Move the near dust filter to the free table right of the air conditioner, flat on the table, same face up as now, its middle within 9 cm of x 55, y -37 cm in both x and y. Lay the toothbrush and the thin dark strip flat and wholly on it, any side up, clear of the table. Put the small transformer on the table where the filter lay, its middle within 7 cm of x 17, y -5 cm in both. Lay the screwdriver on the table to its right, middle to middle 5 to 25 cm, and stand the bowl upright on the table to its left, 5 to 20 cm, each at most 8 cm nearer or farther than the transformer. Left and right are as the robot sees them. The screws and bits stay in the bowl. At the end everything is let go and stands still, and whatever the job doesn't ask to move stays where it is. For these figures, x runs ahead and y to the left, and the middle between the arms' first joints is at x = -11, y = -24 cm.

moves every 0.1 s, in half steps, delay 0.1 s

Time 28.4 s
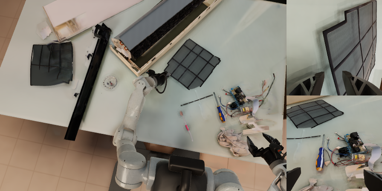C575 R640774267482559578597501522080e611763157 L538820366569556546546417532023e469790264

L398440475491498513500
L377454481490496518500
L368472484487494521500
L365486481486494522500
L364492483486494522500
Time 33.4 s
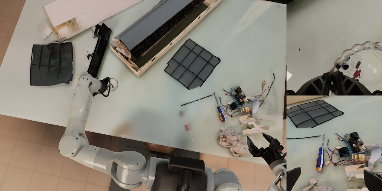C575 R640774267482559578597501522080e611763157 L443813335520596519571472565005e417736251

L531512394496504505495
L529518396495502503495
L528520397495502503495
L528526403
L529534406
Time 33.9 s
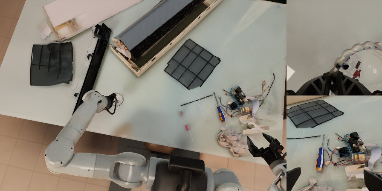C575 R640774267482559578597501522080e611763157 L451817313519596518572473564005e415712243

L522540429
L516544451
L507532477
L505520488
L500508500500500500521
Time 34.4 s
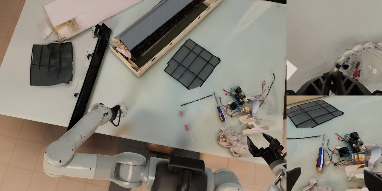C575 R640774267482559578597501522080e611763157 L455825303519597517572474564008e416708242

L497504500500500500521
L497502500500500500515
hold
hold
hold
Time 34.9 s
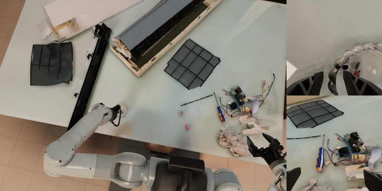C575 R640774268481560578597501522080e615762159 L454824302520597517572474564025e417705240

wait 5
R476496522496494502500 L494468498
R449492543493486505500 L490438494
R417486571489474506500 L457412500502500501520
R403484585488470508500 L431402504502500501520
R387486588483468504500 L407402510503498503532
R384492582479470503500e625390587 L404404510503498503523
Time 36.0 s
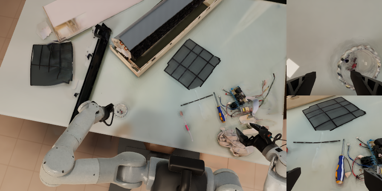C575 R621772284464565567592512538080e630756171 L443805302520597516573474564055e422693234

R376518564469472499500 L417422510503498503524
R370540549459474496500 L434436509503498503514
R366556532451476492500 L465466504502498501507
R367570522447476488500 L488488505e510486504
R364604498436480482500e505376729 Le509488511
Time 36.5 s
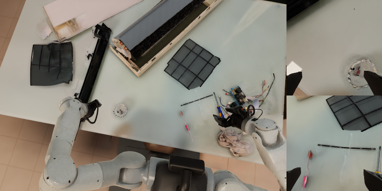C575 R588783295453583531584530546080e648724209 L429792303519597517572474564079e426687228

R376586506438484465500e457336767
R398584502442484445490e394322776
R411602484439486436490e332350767
R427610468441488431471e283388741
R439610460447488427476e244428707
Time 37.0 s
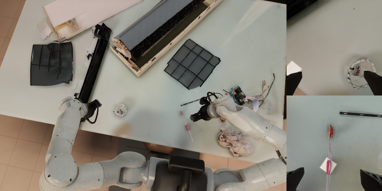C575 R568802293484598487590520538055e627702253 L429792303519597517572474564079e427685229

R455594461457488434471e253464654
R467576468466488444482e275494604 Le508488509
R480542483484488470491 Le508488509
R493514496496492489500
hold
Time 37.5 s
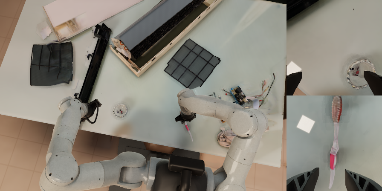C575 R562813288514594469591501541032e595696275 L429792303519597517572475564079e428684230

hold
hold
hold
hold
hold
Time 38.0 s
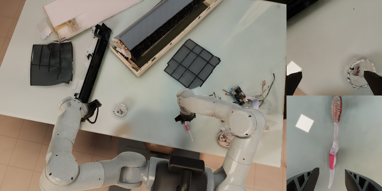C575 R562813288514594469591500542032e594697275 L429792303519597517572474564079e428684230

R505518491500502500500
R510534482
R512550471500504500500
R510556467e491520511
R511552469497504500500e485518511
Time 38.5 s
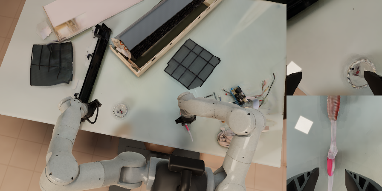C575 R565823284513594469592500538032e595701277 L429792303519597517572474564079e428684230

R508542478
R503530487
R501520490
R500510497500500500467
R498504499500500500467
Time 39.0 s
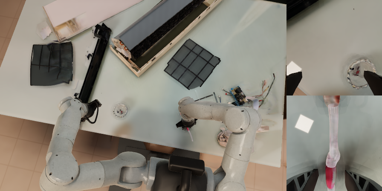C575 R565829281513594468592500538015e594704278 L429792303519597517572474564079e428684230

R502502501500500500481
R502502501500500500489
R502502501502500501489
R502502501503498500489
R502484501
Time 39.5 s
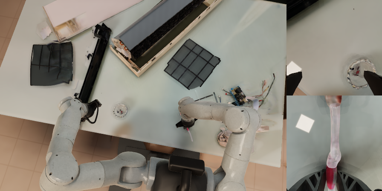C575 R565829281513594468592500538011e594703278 L429792303519597517572474564079e428684230

R502466501
R497456503
R499454504
R499470504e491470487
R499488504e488484495
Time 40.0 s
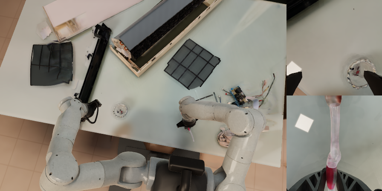C575 R565820281513594469592500539011e594698276 L429792303519597517572474564079e428684230

hold
hold
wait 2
R508490528503486500490
R517480557507472498490
R521476592515458497490
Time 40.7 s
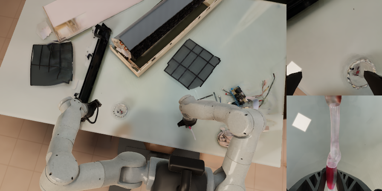C575 R569817289520595475585496553011e594697275 L429792303519597517572474564079e428684230

R526476610518446497490e513506500
R528486617518444497490e519518506
R531494620518444494490
R531502617515444497490
R533502618517440496490
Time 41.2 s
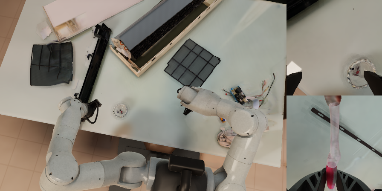C575 R576814317529596502550483585011e596699276 L429792303519597517572474564079e428684230

R537504625520438496490e476492503
R539502629520436496490e466488502
R536492626521438491490
R533494621519440493490
R535500618518442494490
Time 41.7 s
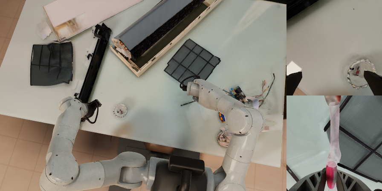C575 R585814352520591537490464593011e595703278 L429792303519597517572474564079e428684230

R535502618518442494490
R535514612518446494490
R534526604518448494490e521574518
R527544573511462496490e517580517
R525556548506478500490
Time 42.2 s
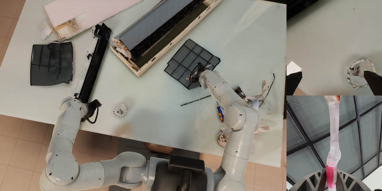C575 R592817377504583555451454574011e596712280 L429792303519597517572474564079e428684230

R510546519501490498490
R503530503
R496512499500498500514
R500502500500500500511
R501502498500500500508
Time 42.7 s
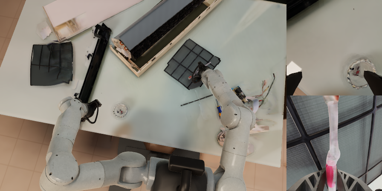C575 R593823380502583556447453571020e596720282 L429792303519597517572474564079e428684230

hold
hold
hold
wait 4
R500470487499502502500
R502440473499504502500
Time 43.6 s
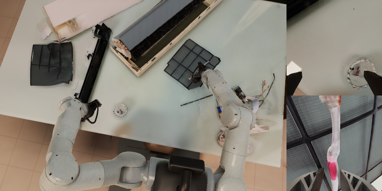C575 R593823378501584555447454572020e598717281 L429792303519597517572474564079e428684230

R516432448496530510500
R529446424493556518500
R532466411487562521500
R533476413487564521500
R533484413487564521507
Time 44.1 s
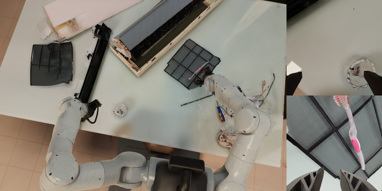C575 R601813356514590542497458591022e608703273 L429792303519597517572474564079e428684230

R530488410487564521507e565486461
R532490411489564522509e574496458
R533496410488566524505
R536496409486566522507
R532494411489564522506
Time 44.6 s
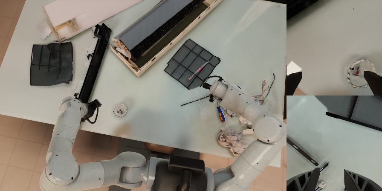C575 R609812332516596521557474578034e623701263 L429792303519597517572474564079e428684230

R533494410489564522508
R533496410488566524505
R532496414489566522507e540486445
R531496413489564522506e529476445
R528488434493550515506
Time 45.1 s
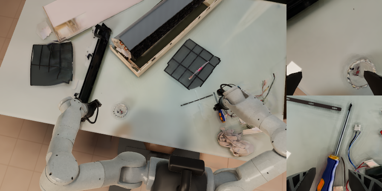C575 R617812308505600502594495534044e635700251 L429792303519597517572474564079e428684230

R522488450494542513500
R509492474498522509500
R504496495500506503500e494486495
R499496504e488486505
R500496506
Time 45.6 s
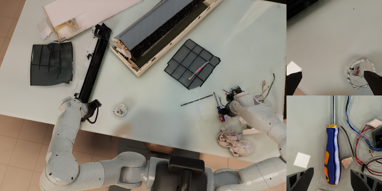C575 R620811302500600499598500521047e637698245 L429792303519597517572474564079e428684230

R499496504
R497498503
R497498503
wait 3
R499524504
R498550506
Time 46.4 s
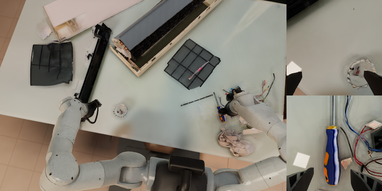C575 R619814304500600501598500521047e636699248 L429792303519597517572474564079e428684230

R497566500
R497570497e480522544
R498560496e480518538
R504546493
R502526494498500499460
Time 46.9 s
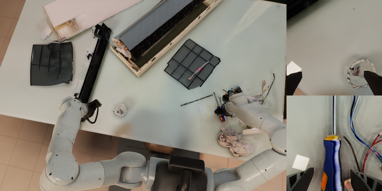C575 R619826305500600500598500521047e634703254 L429792303519597517572474564079e428684230

R501512496500500500460
R500504497500500500467
R501502496498500499475
R500502497500498500475
R498502496500498500475
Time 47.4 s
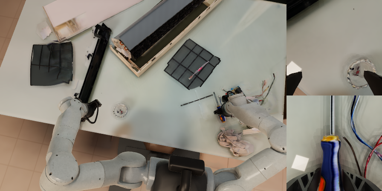C575 R619827305500600500598500521026e634704255 L429792303519597517572474564079e428684230

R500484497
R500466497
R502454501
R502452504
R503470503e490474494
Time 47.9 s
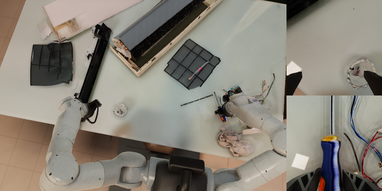C575 R619819304500600500598500521024e633700253 L429792303519597517572474564079e428684230

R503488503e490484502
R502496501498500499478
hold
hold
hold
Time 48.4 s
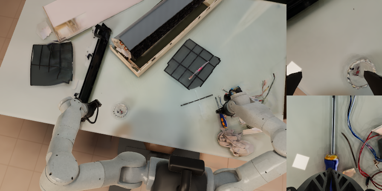C575 R619818304500600500598500521000e633698251 L429792303519597517572474564079e428684230

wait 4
R505492473500500500524
R510484445500502500524
R515478437502502501540
R514476441504502501527
R508484467504502501514e506480463
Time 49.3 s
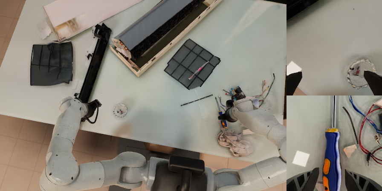C575 R621815291500600499598500520045e636695243 L429792303519597517572474564079e428684230

R498490496e495486490
R502494504
hold
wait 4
R500520500
R499542502498502499500
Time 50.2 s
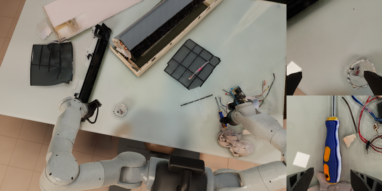C575 R621816291500600501598500520046e637694241 L429792303519597517572474564079e428684230

R498552496
R497554495
R500546494
R501538496
R500520497500502500460
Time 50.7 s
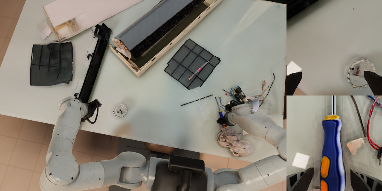C575 R621827291500600500598500519046e637699247 L429792303519597517572474564079e428684230

R498508499500502500460
R497502500499500502467
R497500500499500502471
R498502499500500500470
R498502499500500500470
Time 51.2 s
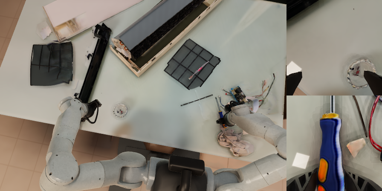C575 R622828291501600500598499518030e637699247 L429792303519597517572474564079e428684230

R497482500
R497464500
R502454504
R502452504
R502470504
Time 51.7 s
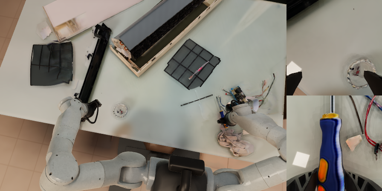C575 R621820290501600499598500519030e637697245 L429792303519597517572474564079e428684230

R500488506
hold
hold
R470494495500498500490
R438488492500496500490
R400486490500490500490
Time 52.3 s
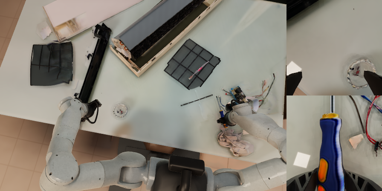C575 R615818290500600500598500519030e634694245 L429792303519597517572474564079e428684230

R381486487500490500490
R371496481498488499490
R371506481498488499490
R369510477498486499490e437508570
R371512475497486497490e433516569
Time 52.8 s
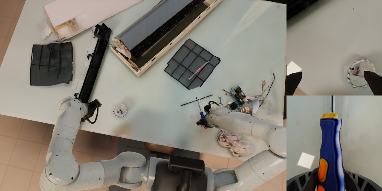C575 R583816287500600502597500526030e621691258 L429792303519597517572474564079e428684230

R368514475496488499490
R369514477497488500490
R377522481498488499490
R384532481498488499490
R412546482498490499490e447568552
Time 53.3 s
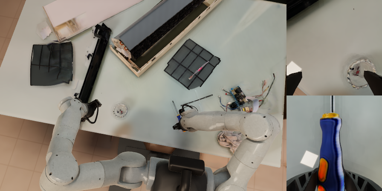C575 R548821283500600501594500535030e603698273 L429792303519597517572474564079e428684230

R439554485498492499490e469578542
R469542484
R488522490
R497508500500500500514
R500504503500500500514
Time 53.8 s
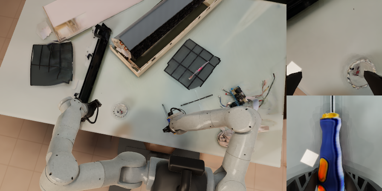C575 R543828281500600500593500537036e597707279 L429792303519597517572474564079e428684230

R500502503500500500512
hold
hold
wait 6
R500472500
R502442501501498498500
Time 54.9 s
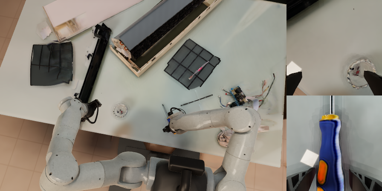C575 R543825281500600499593500537043e597705278 L429792303519597517572474564079e428684230

R509436529500472494500
R519446551496450489500e512482489
R520460565498444487500e507498498
R520472562495442488500
R521482558495442488500
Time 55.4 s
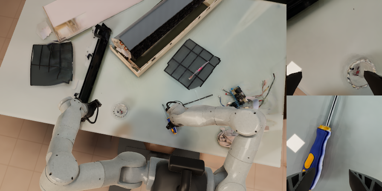C575 R549813294513599498564493577043e596700276 L429792303519597517572474564079e428684230

R518488555495442488500
R519496551492444488493e437462496
R524494561496440483493e426456494
R526494568497434482490e433472495
R529498567494430482493
